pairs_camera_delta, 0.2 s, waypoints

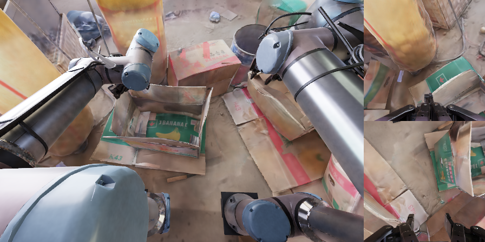R 303 -166 578, -9 30 95, -93 -37 3, 55. L -290 -114 664, -60 46 66, 49 -45 75, 0. Camera 945, -1 -42 -91

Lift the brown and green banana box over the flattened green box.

R: position x=-24 y=-2 z=+8 rotation rx=-0.9 ry=+2.2 rz=+4.0 grip=-1 | L: position x=-2 y=-7 z=-5 rotation rx=-0.5 ry=+4.1 rz=+2.0 grip=-1
